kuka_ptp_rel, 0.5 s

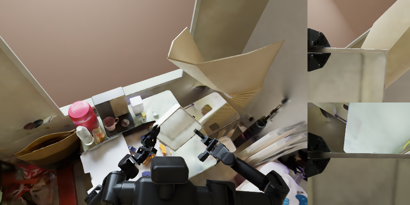R joints -15 -81 43 -122 58 5 12, 484 -235 299, 76 43 -49, 6 70 71, 10. L joints 10 31 -29 -125 -21 9 12, 464 54 375, 91 -41 8, -28 -74 -61, 10. Camera -106 42 1516, 56 4 -83, 7 -100 0

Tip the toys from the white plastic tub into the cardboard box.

R: PTP_REL {A1 -2.01, A2 -2.80, A3 -1.48, A4 0.92, A5 -8.11, A6 -6.09, A7 4.85}
R: GRIP(0.0)
L: PTP_REL {A1 -2.98, A2 -2.73, A3 -0.85, A4 -1.62, A5 3.87, A6 7.86, A7 -6.85}
L: GRIP(0.0)
